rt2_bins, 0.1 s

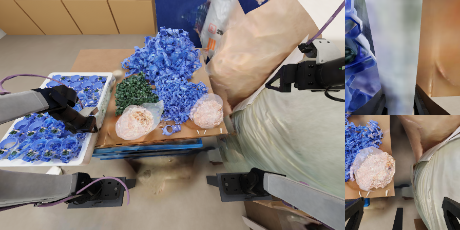R 278 -353 309, 50 1 -87, 0 -100 -2, 90. L 245 385 44, -5 1 -100, -2 -100 -1, 26. Camera 51 3 556, 47 -3 -88, -3 -100 1

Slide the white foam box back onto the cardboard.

0 128 128 128 128 128 128 0 134 125 128 128 128 130 255
